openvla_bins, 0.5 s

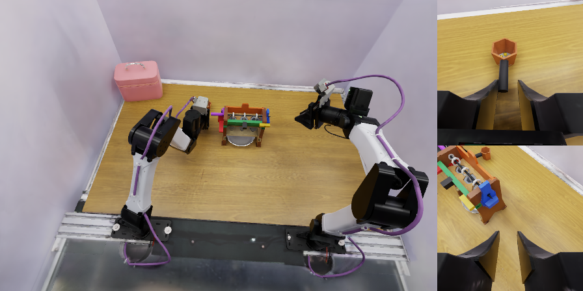R 302 -112 840, -66 -35 66, 70 -59 39, 29. L -67 -143 1059, 25 -69 68, 97 23 -12, 30. Camera 843, 2 -54 -84

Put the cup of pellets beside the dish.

128 128 128 128 128 128 88 128 128 128 128 129 128 0
